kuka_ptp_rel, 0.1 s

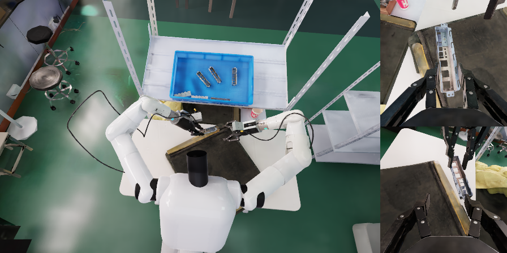R joints 117 -38 -70 49 -51 -98 -8, 397 -135 312, 4 79 -62, 97 13 22, 61. L joints -119 54 66 -80 70 80 -57, 417 -21 289, 9 -66 -75, -98 -18 4, 35. Camera -169 45 1423, 48 1 -88, 6 -100 2

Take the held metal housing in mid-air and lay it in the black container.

R: PTP_REL {A1 1.51, A2 -0.48, A3 -4.12, A4 -0.17, A5 1.60, A6 1.22, A7 -1.05}
R: GRIP(60.0)
L: PTP_REL {A1 0.63, A2 0.35, A3 0.22, A4 0.67, A5 -0.17, A6 0.09, A7 1.68}
L: GRIP(0.0)
